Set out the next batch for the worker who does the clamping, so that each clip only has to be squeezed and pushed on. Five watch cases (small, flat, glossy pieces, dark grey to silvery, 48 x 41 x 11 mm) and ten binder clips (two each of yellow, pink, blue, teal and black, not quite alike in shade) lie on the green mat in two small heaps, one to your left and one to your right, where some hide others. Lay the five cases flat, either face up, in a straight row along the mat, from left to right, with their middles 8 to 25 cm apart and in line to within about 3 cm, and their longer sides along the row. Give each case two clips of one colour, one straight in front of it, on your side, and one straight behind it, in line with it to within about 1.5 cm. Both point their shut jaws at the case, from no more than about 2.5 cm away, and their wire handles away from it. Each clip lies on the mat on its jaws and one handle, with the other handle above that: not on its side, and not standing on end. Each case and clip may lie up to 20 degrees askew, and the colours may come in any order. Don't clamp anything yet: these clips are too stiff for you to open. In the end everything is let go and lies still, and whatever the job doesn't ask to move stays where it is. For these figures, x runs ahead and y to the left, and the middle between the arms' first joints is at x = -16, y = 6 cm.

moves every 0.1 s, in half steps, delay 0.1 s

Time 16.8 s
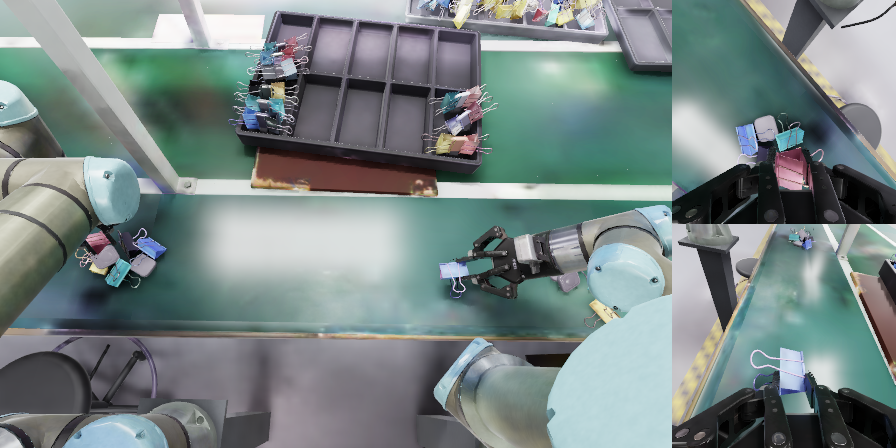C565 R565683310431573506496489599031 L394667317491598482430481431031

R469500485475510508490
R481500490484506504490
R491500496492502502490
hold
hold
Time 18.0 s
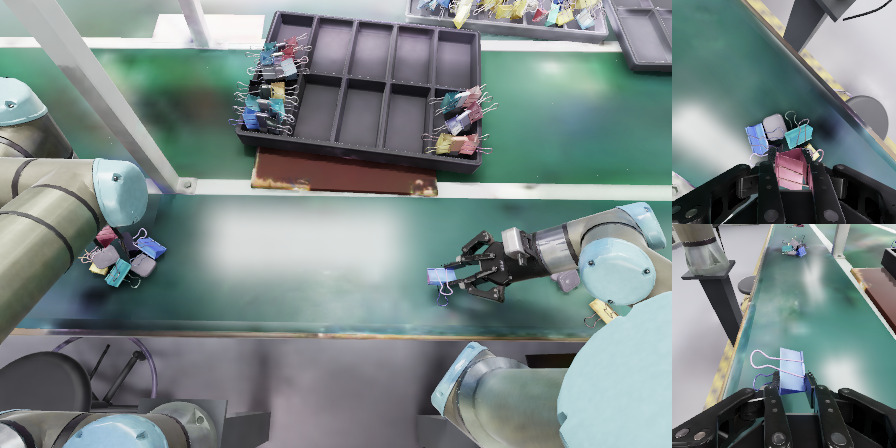C565 R560683307428569499502503600031 L398668321491599486423484438031

L608520576512568489490
L629520581514578488490
L649520578516586488490
L668520571517592487490
L686520561520598489490
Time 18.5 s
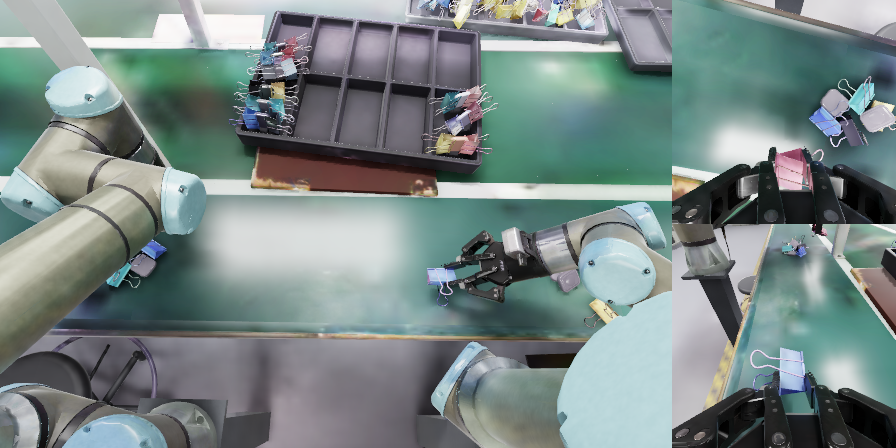C565 R560683307428569499502503600031 L429671341497600503400498496031

L699518545520602489490
L705516529520604491490
L709514512522602490490
L707512494524600490490
L702510476524598490490
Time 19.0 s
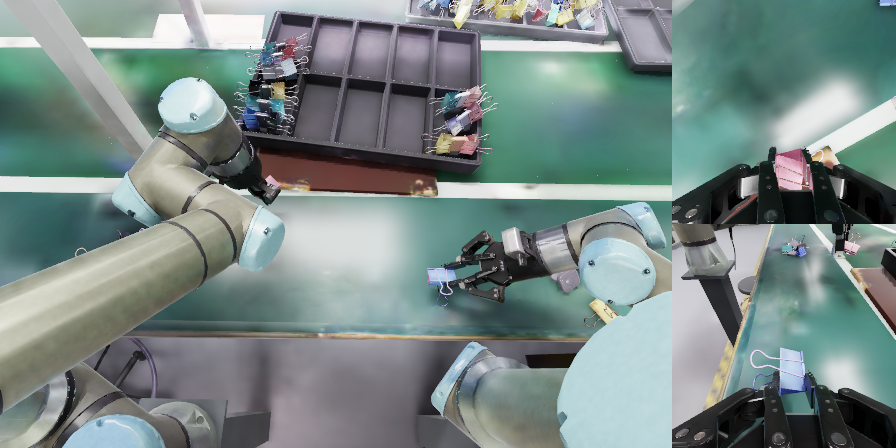C565 R560683307428569499502503600031 L471674348512598516422499563031

L689506463523592492490
L674506453523584492490
L652504448521574493490
L631504445519566493490
L603504450515554494490
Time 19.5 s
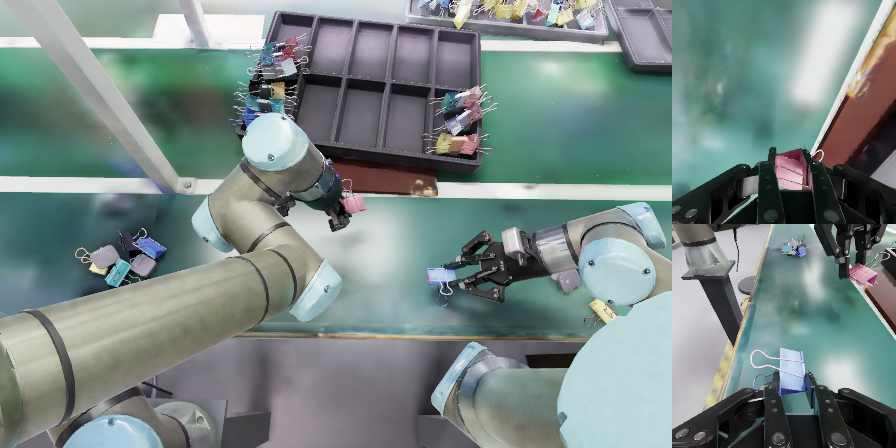C565 R560683307428569499502503600031 L511674339532593519478488597031

L574504459511540495490
L543504475508524498490
L519504487504510501490
L503504495
L498506499
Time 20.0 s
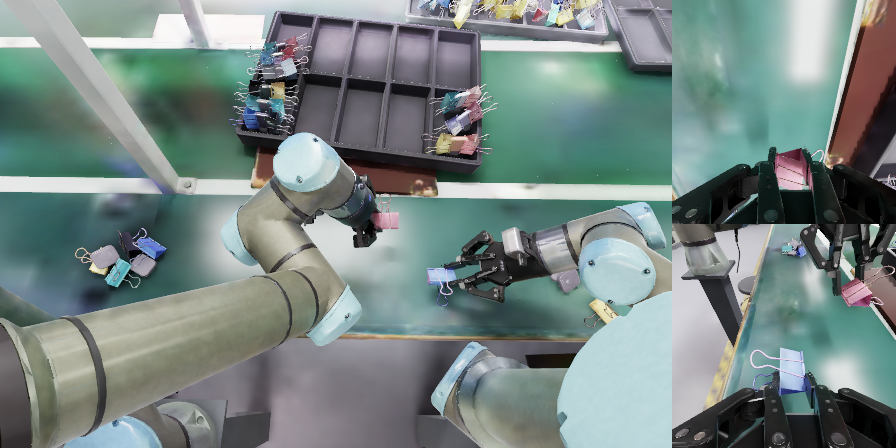C565 R560683307428569499502503600031 L525674332538591518501480598031

L496504499
L498504499
L498504499
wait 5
R500504500 L500512500
R500510500 L500524500
R500512500 L500532500
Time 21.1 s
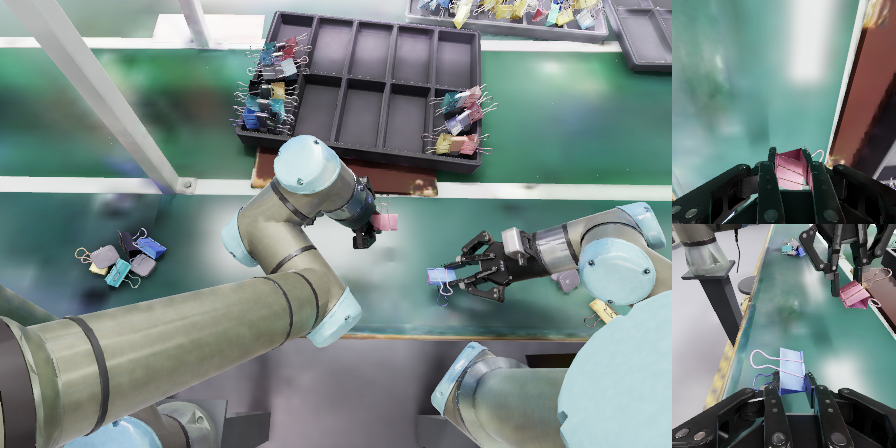C565 R560683308428569499502503600031 L525676332538591518501480598031

R498512499 L500530500
R498508499 L500520500
R498508499 L500518500
R498508499 L500518502
R498508499 L500522500
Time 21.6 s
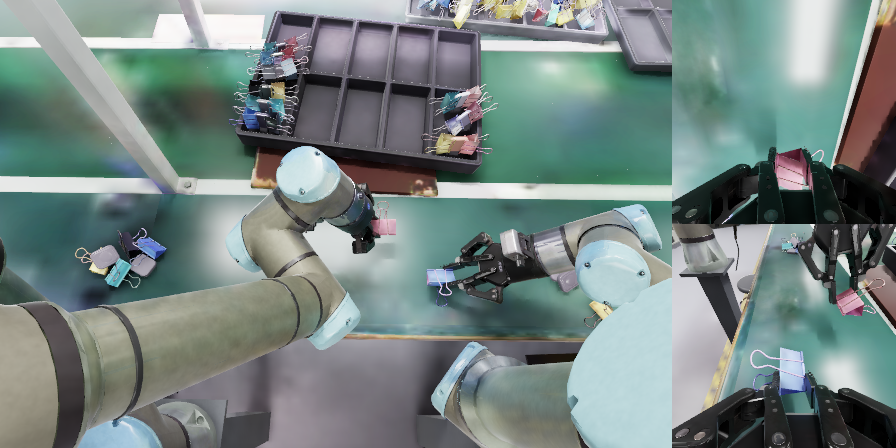C565 R560685308428570499502503600031 L525681332538591518501480598031

R498508499 L500520500
R498508499 L500518500
R497508497 L500516502
R497506497 L500514500
R498506499 L500512500
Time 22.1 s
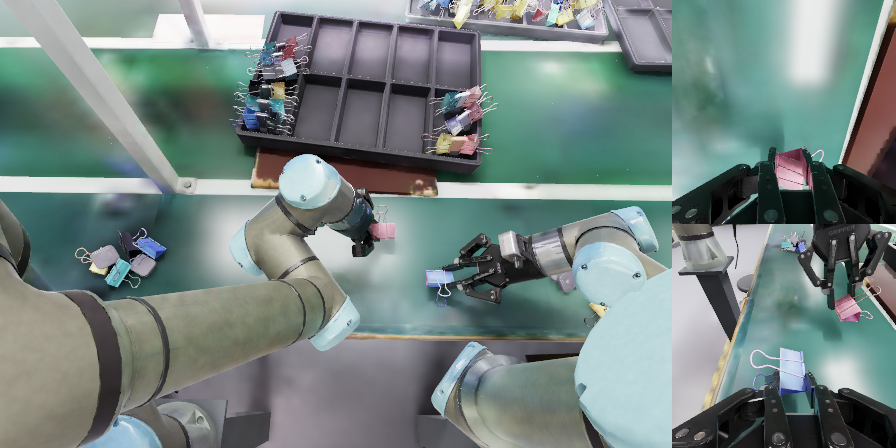C565 R560687308428570499502503600031 L525686332538591518501480598031

R500506498 L500512500
R500506498 L500512502
R500504498 L500510500
R500504498 L500510500
R498504499 L500508500
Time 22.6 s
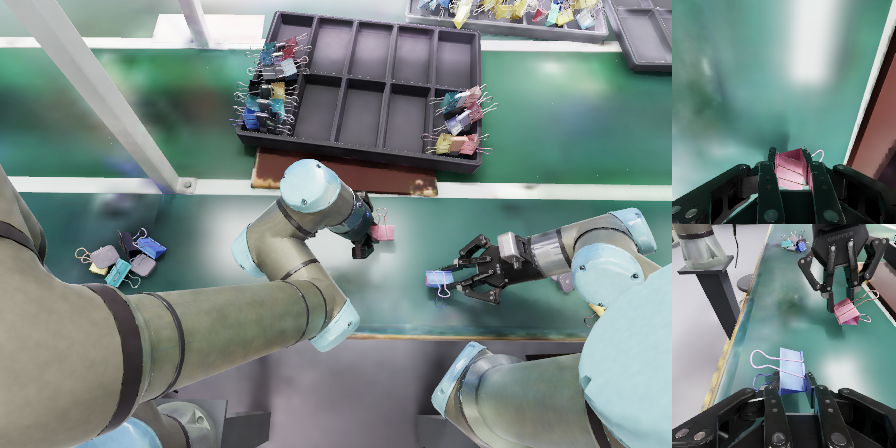C565 R560688308428569499502503600031 L525688332538591518501480598031

R498504499 L500506500
R498504499 L500504500
L500506500
L500506500
R500502498 L500506500
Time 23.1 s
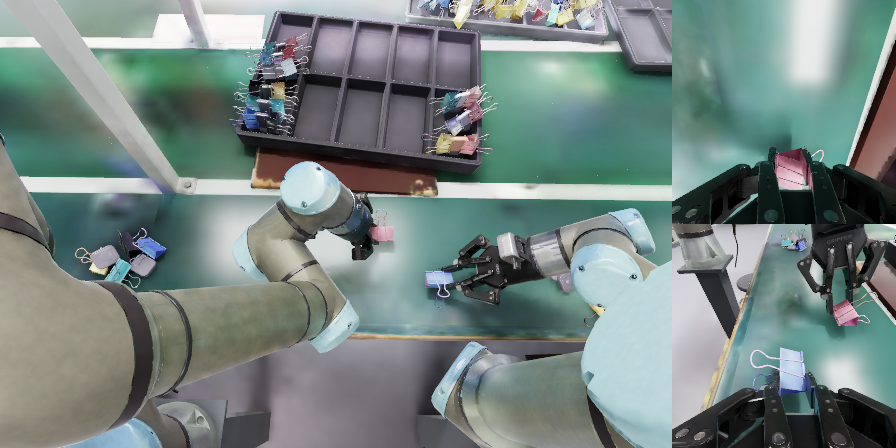C565 R560688308428570499502503600031 L525690332538591518501480598031

R500504498 L500504500
R500504498 L500506502
L500506500
L500506500
R500502500 L500504500
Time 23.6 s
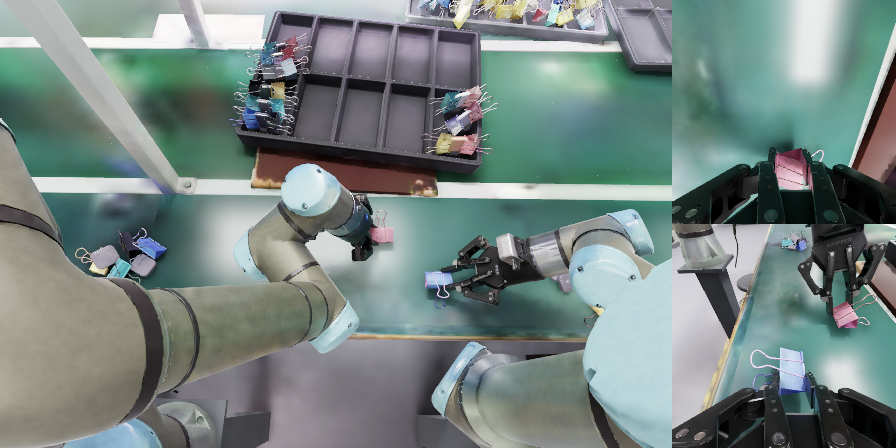C565 R560689308428569499502503600031 L525691332538591518501480598031

L500504502
R500504500 L500506500
L500504500
hold
hold
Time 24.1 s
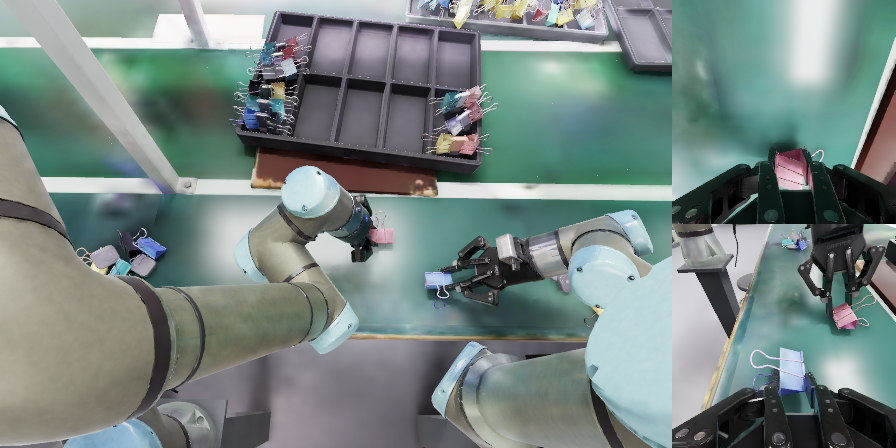C565 R560689307428569499502503600031 L524692332538591518501480598031

hold
hold
R500500500500500500514 L500500502500500498514
R500500500500500500512 L500500502500500498512
R500500500500500500512 L500500500500500500512
R500500500500500500507 L500500500500500500506
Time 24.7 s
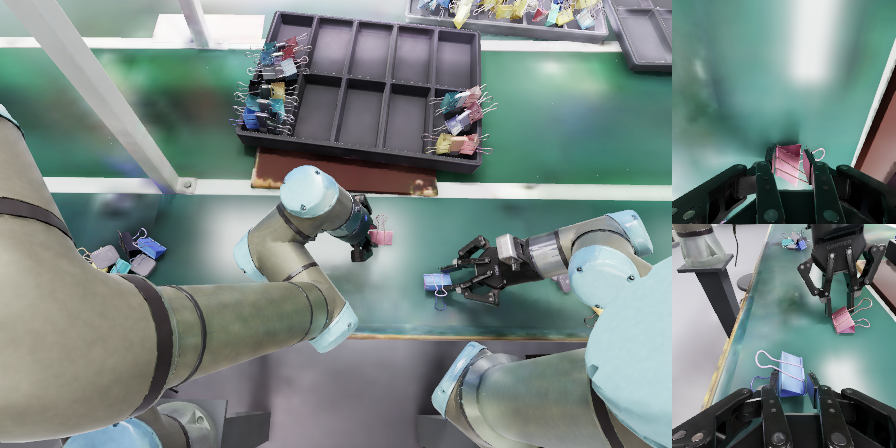C565 R560689307428569499502503600039 L525692332538591518501481598040

hold
hold
hold
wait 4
R508492500 L495488497
R516484500 L491478496
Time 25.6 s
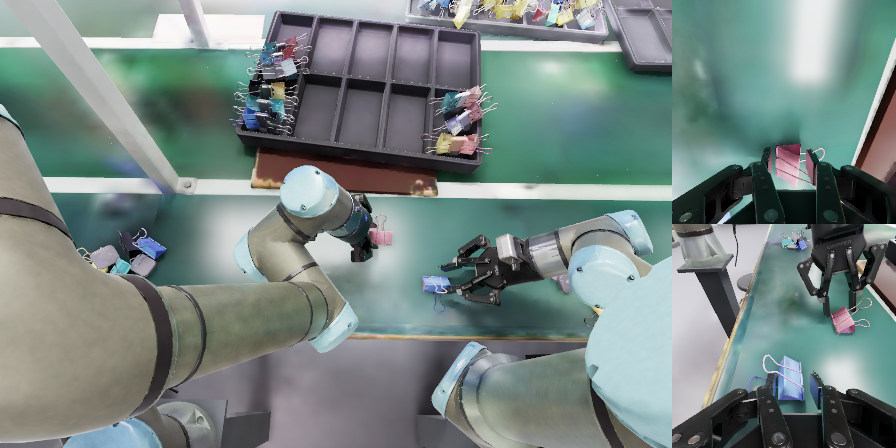C565 R560689307428569499502504600043 L525692332538591518501481598043

R525476502 L486468493
R523478502 L488472495
R521480503 L490474494
R517480502 L493476496
R513476501 L493474498
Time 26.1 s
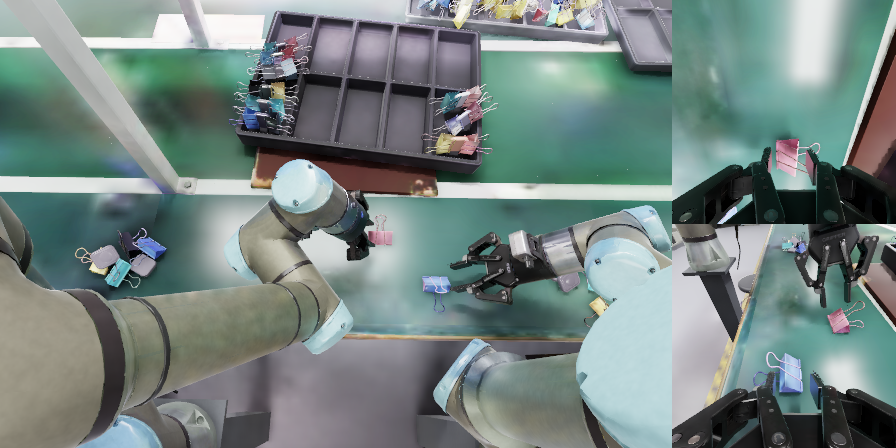C565 R564685307428569499502504600043 L522686331538591518501481598043

R506474500 L496474499
R502474501 L500474500
R503484503 L502480500
R503492503 L502490500
hold
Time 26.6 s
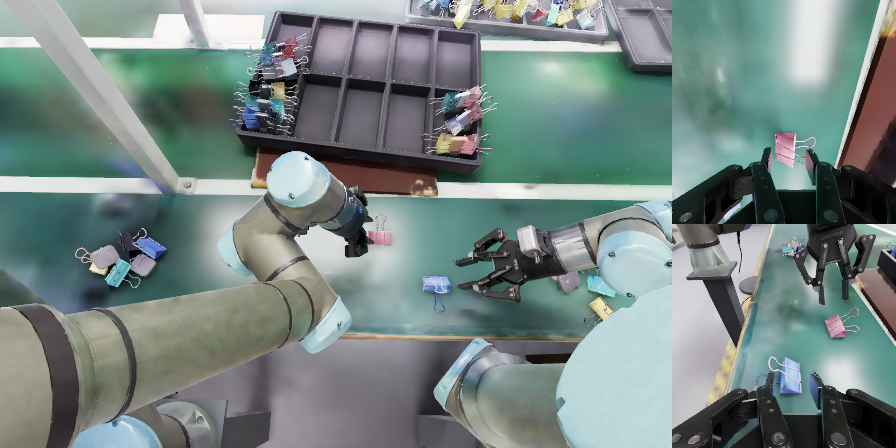C565 R565681307428569499502504600043 L521682331538591518501481598043

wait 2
R511502501503498497500
R541508500511492487500
R586514499522482474500
R631518496529472460500
R666516489533464449500
R693510479529458441500
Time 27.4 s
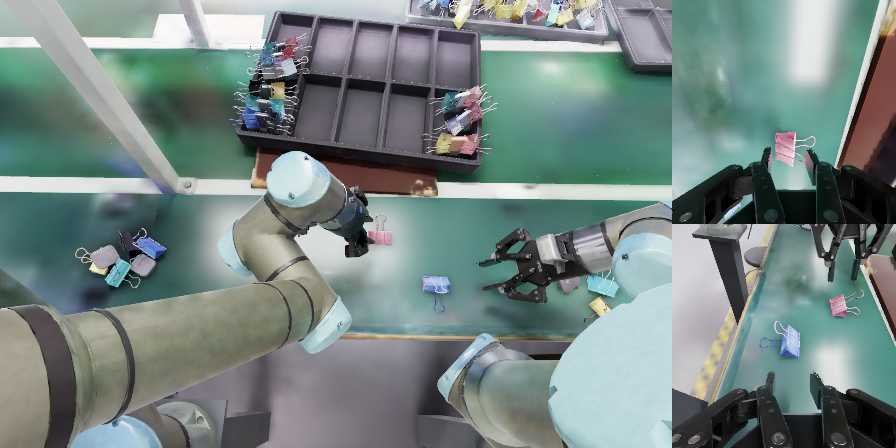C565 R582683307441581501489491599043 L522682331538591518501481598043

R708496467522456439500
R709484454514458439500
R695472445506462443500
R669466441500468451500
R629468447495476462500
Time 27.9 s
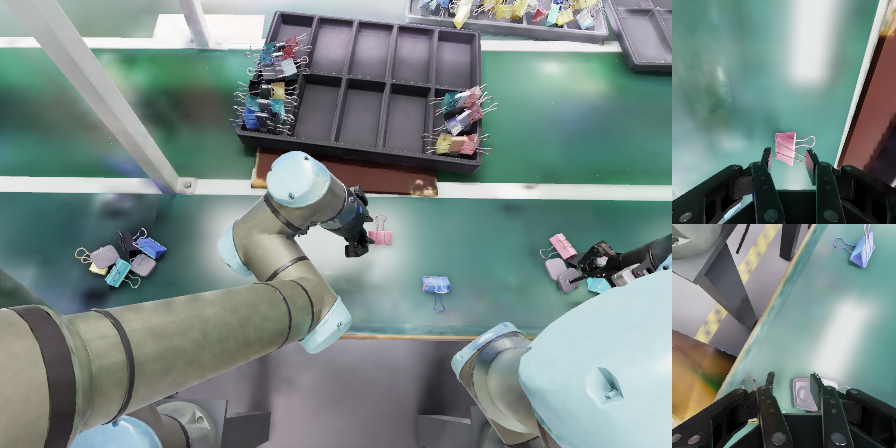C565 R630680297487599500451494587043 L522682331538591518501481598043

R582476465494486475500
R537488483497494488500
R510496498
R502498500
hold
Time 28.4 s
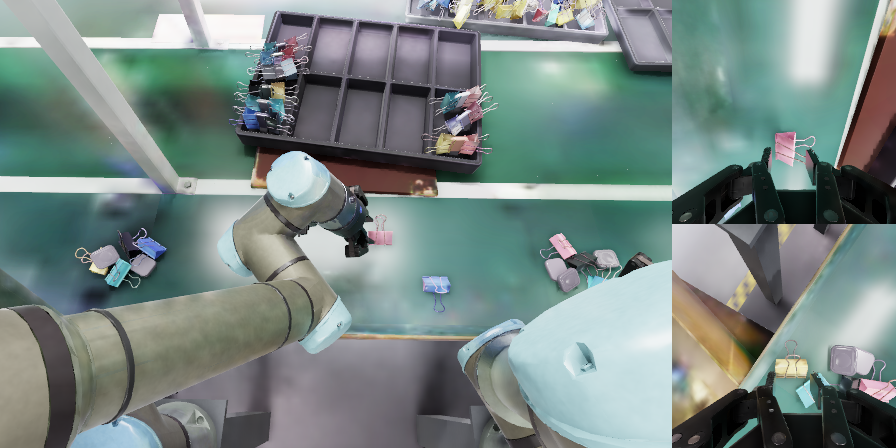C565 R640677292498600497445501584043 L522682331538591518501481598043

hold
L495500503499498502500
L483502513497490503500
L461504524493478506500
L437504536491464506500
L414506544488452509500
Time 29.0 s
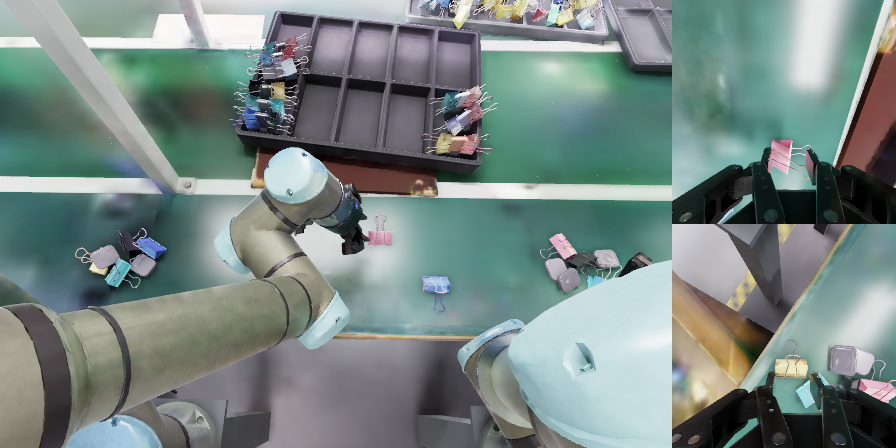C565 R640677292498600497445501584043 L517682333535592518493483598043

L395506551486442510500
L375506552486434512500
L360504549486426512500
L344504545485420514500
L332504536485414514500
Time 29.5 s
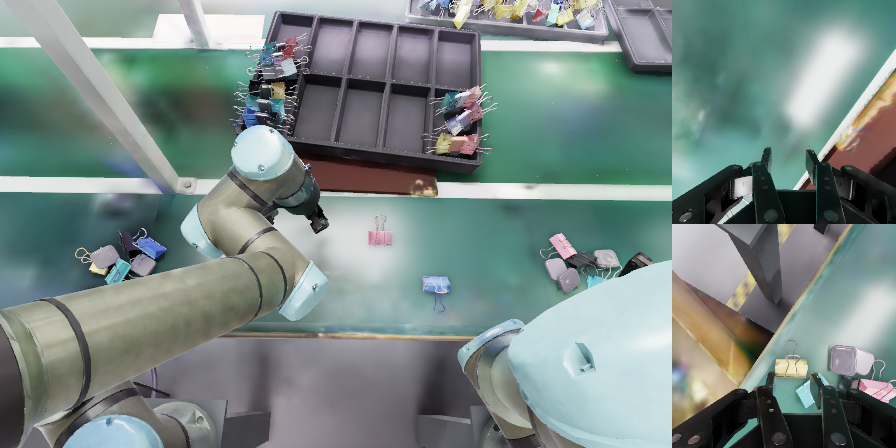C565 R640677292498600497445501584043 L491684344517596521448491585043

L323500528487412516500
L318496514490408517500
L315492503490408517500
L316488490492408518500
L319486477494412518500
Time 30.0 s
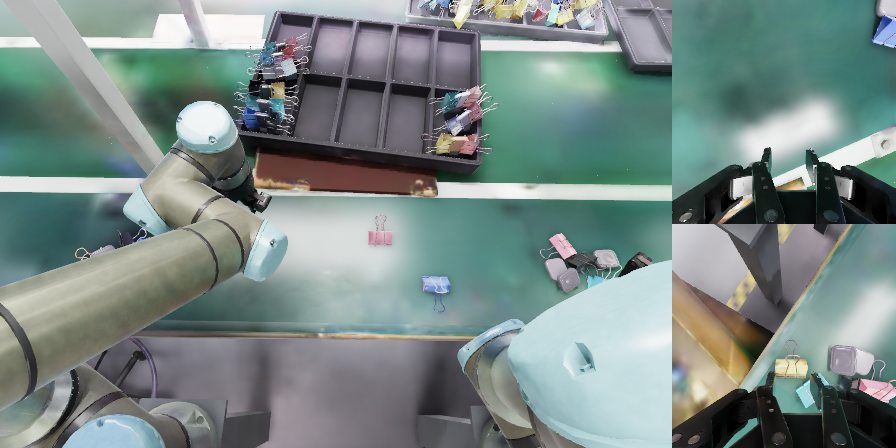C565 R640677292498600497445501584043 L447683347489599513404486525043

L329484466497414519500
L339480460499420519500
L355478454499424519500
L368478450500432518500
L385480450500440516500
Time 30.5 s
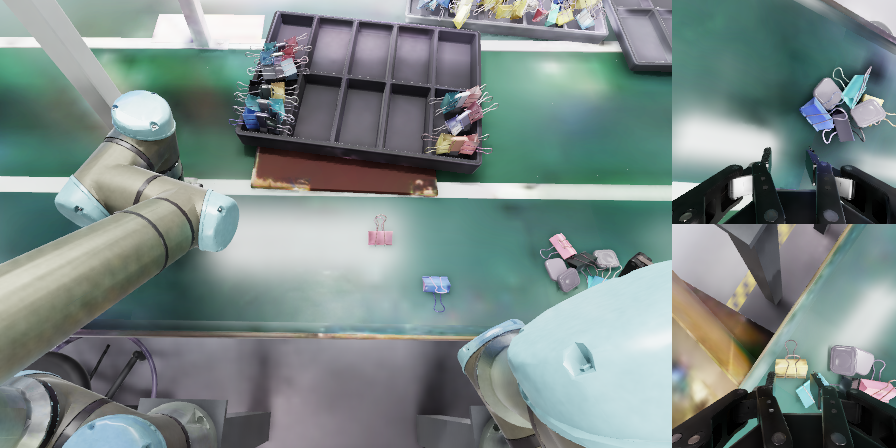C565 R640677292498600497445501584043 L414680339471596499408473471043

L404482454502450516500
L422484460499458513500
L445486468500470510500
L466492480500482506500
L485496491501492504500
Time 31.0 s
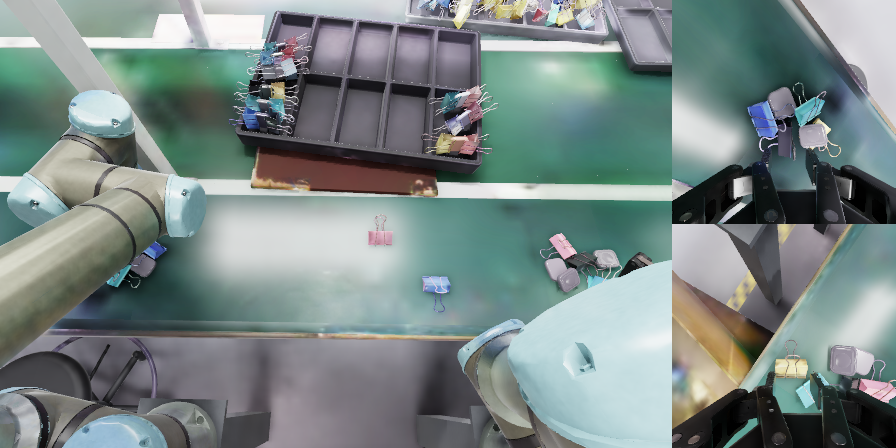C565 R640677292498600497445501584043 L396676330464592488427464442043

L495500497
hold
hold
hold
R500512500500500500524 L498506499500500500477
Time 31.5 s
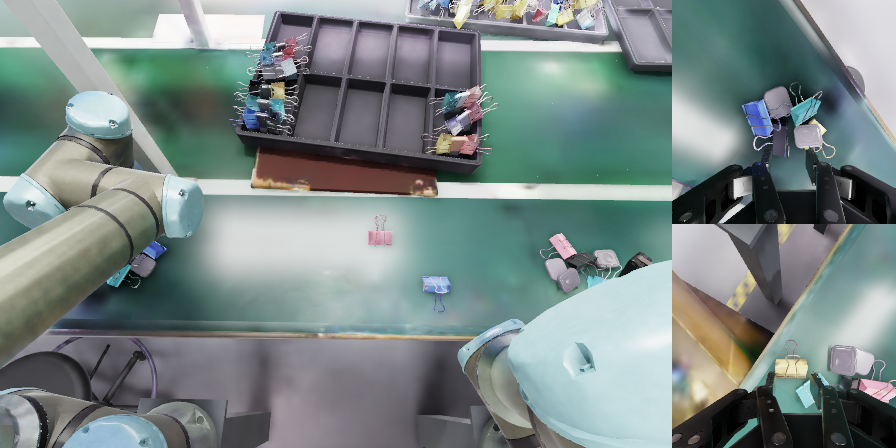C565 R640677292498600497445501584043 L394676329463592488429463440043

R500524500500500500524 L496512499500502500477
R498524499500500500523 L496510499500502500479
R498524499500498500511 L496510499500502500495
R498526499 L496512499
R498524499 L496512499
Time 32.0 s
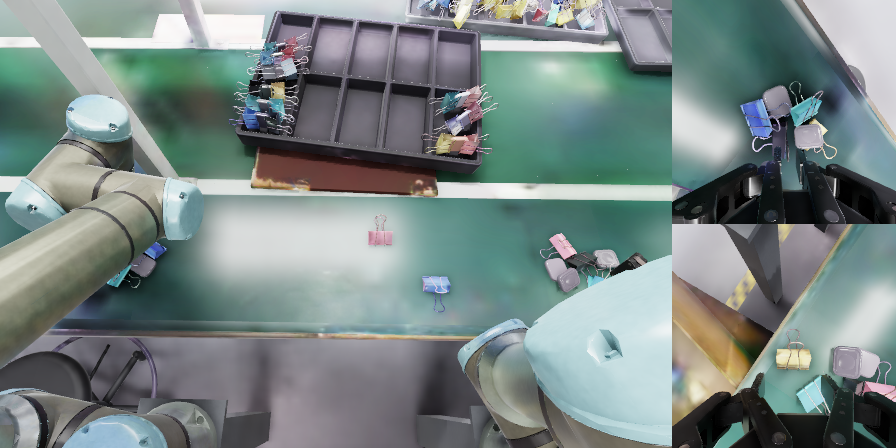C565 R640681292498600497444501583067 L394678329463592489428464441020

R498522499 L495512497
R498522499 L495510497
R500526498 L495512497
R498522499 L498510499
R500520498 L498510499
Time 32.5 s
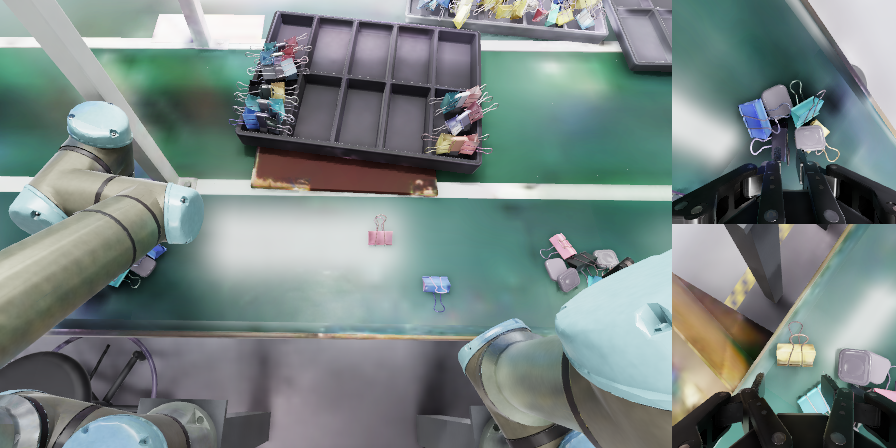C565 R640686292498600497444501583067 L393680329463592489428464441020

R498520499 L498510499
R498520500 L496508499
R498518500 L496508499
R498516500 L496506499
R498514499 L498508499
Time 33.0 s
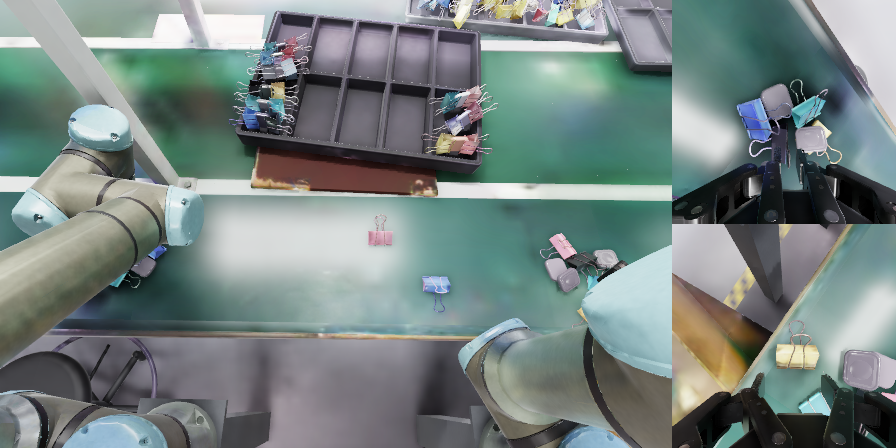C565 R640690292498600497444501583067 L392681328463592489428464441020

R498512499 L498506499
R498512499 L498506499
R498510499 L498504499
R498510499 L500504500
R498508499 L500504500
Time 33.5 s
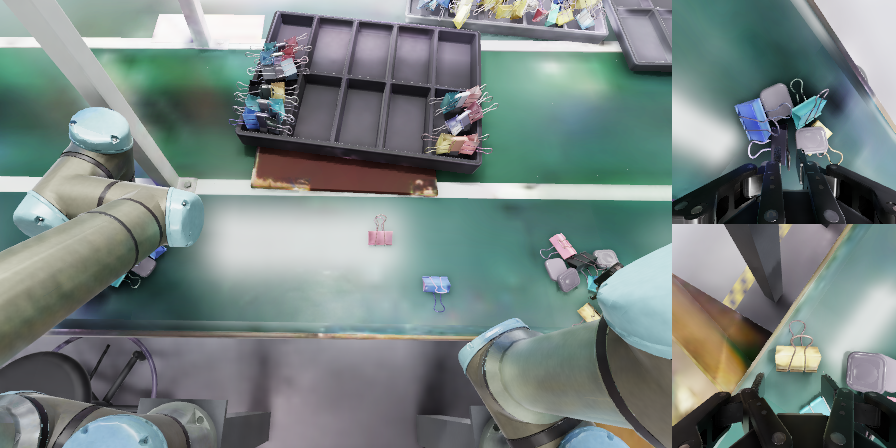C565 R640692292498600497444501583067 L392682328463592488428464441020

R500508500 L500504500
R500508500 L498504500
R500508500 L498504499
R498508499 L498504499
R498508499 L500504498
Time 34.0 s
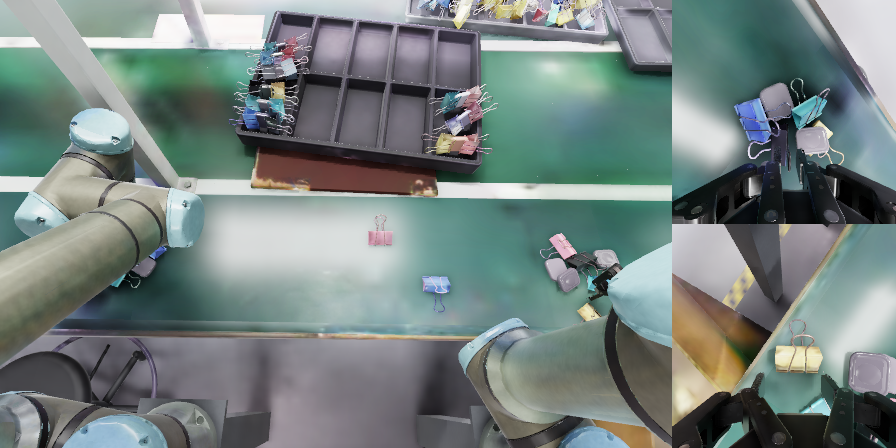C565 R640693292498600497444501583067 L391683328463592488428464441020

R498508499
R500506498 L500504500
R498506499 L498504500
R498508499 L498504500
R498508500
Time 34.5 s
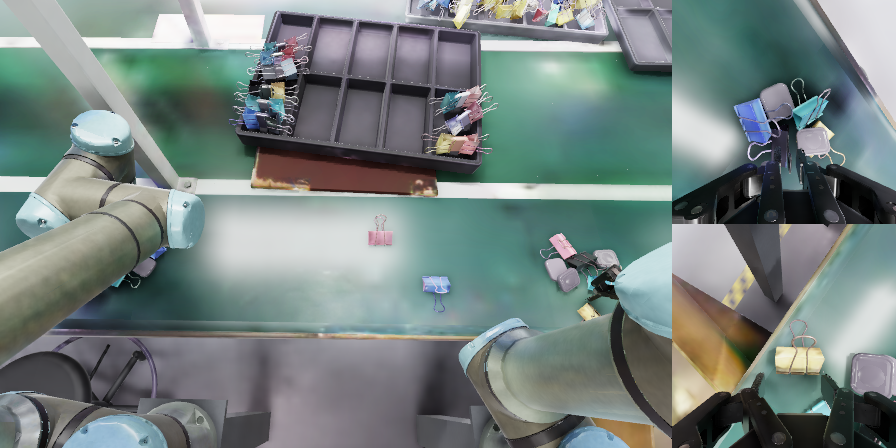C565 R640694292498600497444501583067 L391684328463592488428464441020

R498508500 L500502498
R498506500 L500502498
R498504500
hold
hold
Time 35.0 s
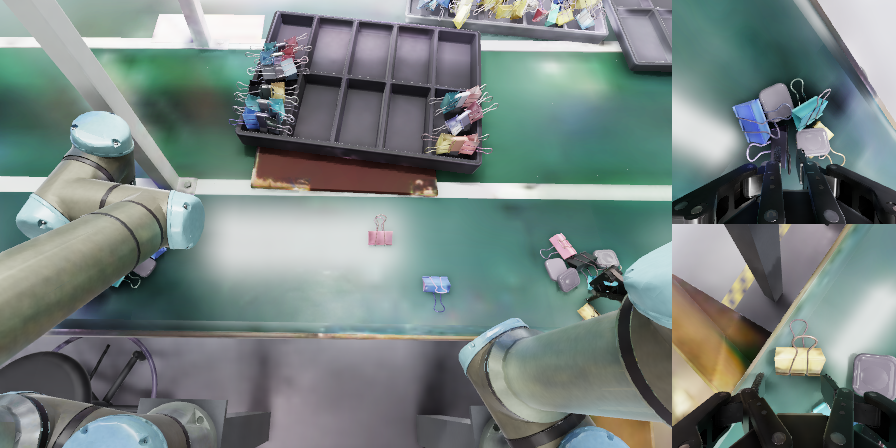C565 R640695292498600497444501583067 L391684328463592488428463441020

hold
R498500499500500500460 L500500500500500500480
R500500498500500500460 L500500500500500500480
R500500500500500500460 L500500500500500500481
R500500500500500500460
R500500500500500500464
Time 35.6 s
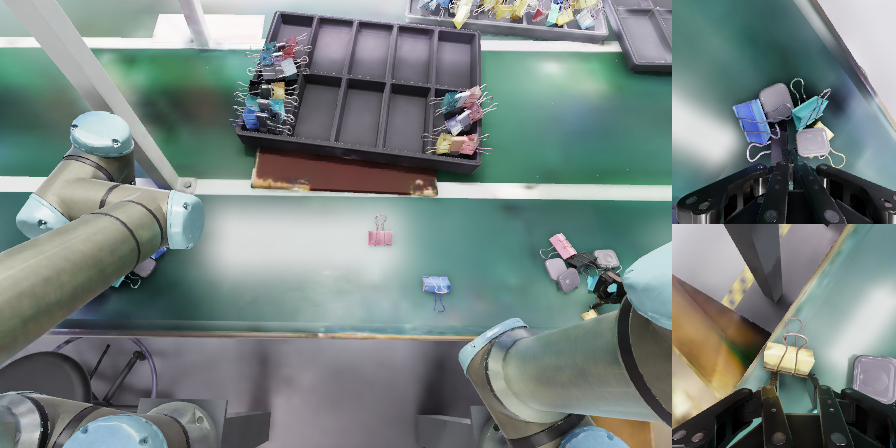C565 R639696292498600497444501583030 L391684328463592488428463441003

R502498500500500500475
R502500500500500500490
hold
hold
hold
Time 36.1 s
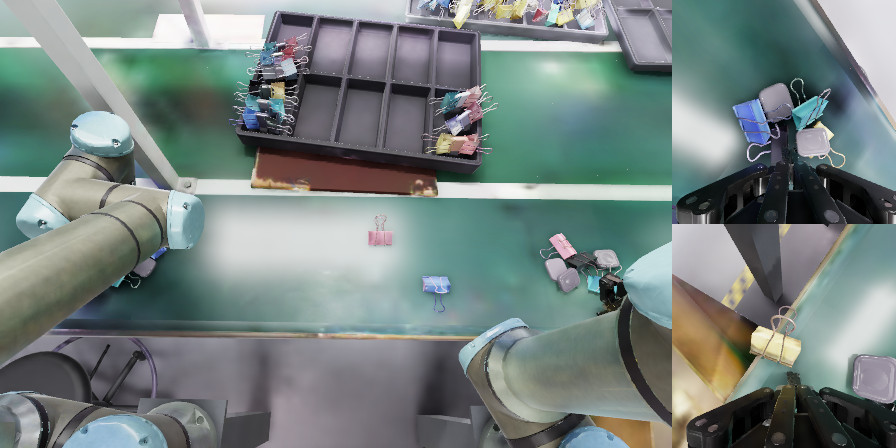C565 R640696292498600497444501583000 L391684328463592488428463441003

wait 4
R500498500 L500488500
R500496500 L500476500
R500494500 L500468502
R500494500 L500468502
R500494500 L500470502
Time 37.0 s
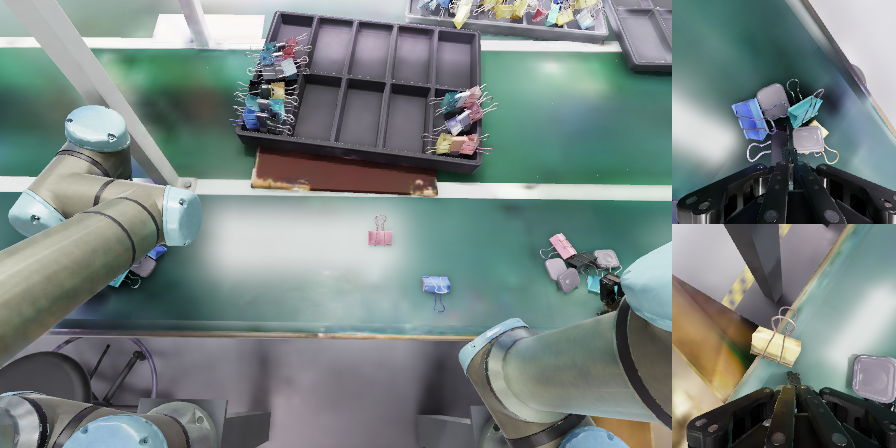C565 R639695292498600497444501583000 L391680328463592488428463441003

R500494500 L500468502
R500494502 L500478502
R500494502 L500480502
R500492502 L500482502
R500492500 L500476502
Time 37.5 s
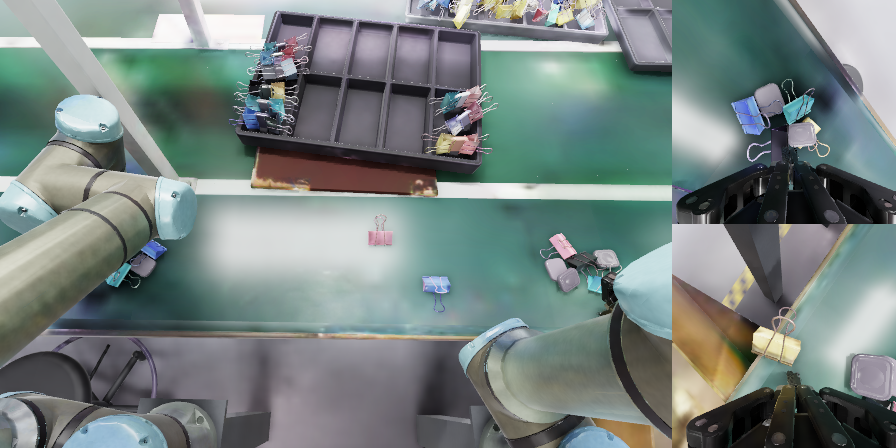C565 R640694292498600497444501583000 L391675328463592488428463441003

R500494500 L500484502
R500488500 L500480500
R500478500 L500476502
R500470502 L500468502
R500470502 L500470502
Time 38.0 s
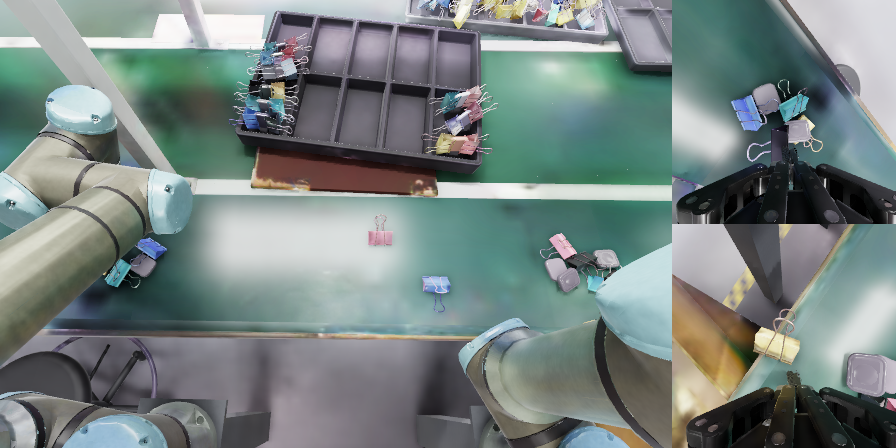C565 R639691292498600497444501583000 L391671328463592488428463441003

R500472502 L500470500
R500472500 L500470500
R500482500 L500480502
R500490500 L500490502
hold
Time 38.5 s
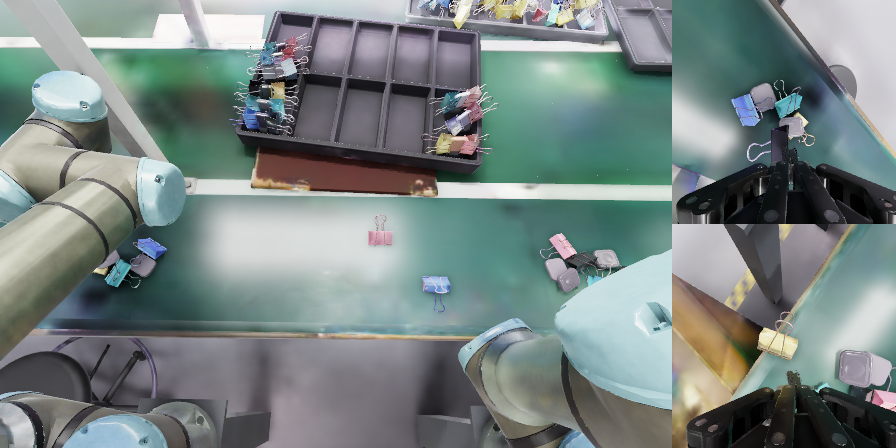C565 R640686292498600497444501583000 L391666328463592488428463441003

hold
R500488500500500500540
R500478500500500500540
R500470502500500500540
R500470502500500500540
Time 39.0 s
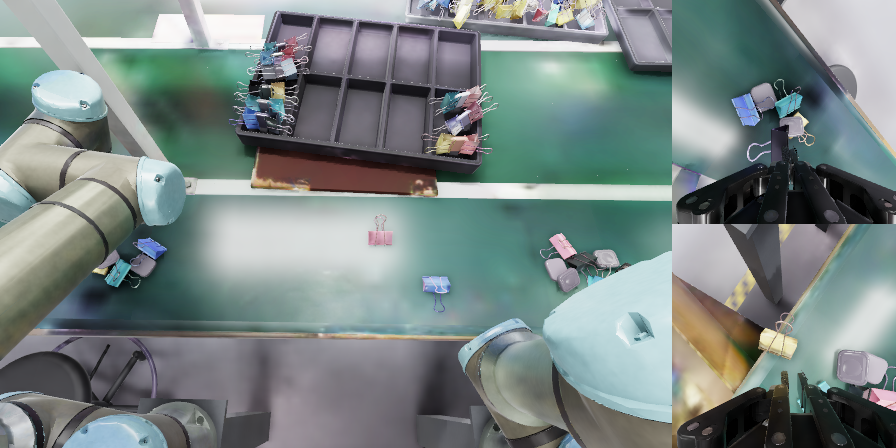C565 R639683292498600497444501583019 L391666328463592488428463441003

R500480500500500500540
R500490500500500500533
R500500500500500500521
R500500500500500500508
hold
